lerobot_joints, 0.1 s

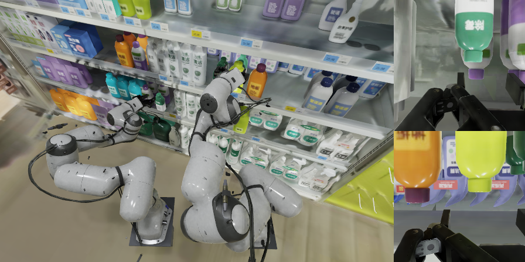R joints -40 -67 55 -153 14 171 35, 499 -144 532, 89 -38 -24, 39 92 -1, 84. L joints -92 -75 110 -132 17 195 68, 673 343 178, 84 -43 -34, 45 89 -1, 58. Camera -315 10 1140, 60 2 -80, 2 -100 -1
{"right_j1.pos": -40.0, "right_j2.pos": -66.6, "right_j3.pos": 55.3, "right_j4.pos": -152.7, "right_j5.pos": 13.9, "right_j6.pos": 171.1, "right_j7.pos": 34.9, "right_grip.pos": 94, "left_j1.pos": -92.1, "left_j2.pos": -75.4, "left_j3.pos": 109.9, "left_j4.pos": -132.1, "left_j5.pos": 16.9, "left_j6.pos": 194.6, "left_j7.pos": 68.0, "left_grip.pos": 65}

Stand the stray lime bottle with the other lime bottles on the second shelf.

{"right_j1.pos": -40.9, "right_j2.pos": -63.0, "right_j3.pos": 56.0, "right_j4.pos": -151.7, "right_j5.pos": 13.8, "right_j6.pos": 172.1, "right_j7.pos": 34.2, "right_grip.pos": 94, "left_j1.pos": -92.1, "left_j2.pos": -75.4, "left_j3.pos": 109.9, "left_j4.pos": -132.1, "left_j5.pos": 16.9, "left_j6.pos": 194.6, "left_j7.pos": 68.0, "left_grip.pos": 65}
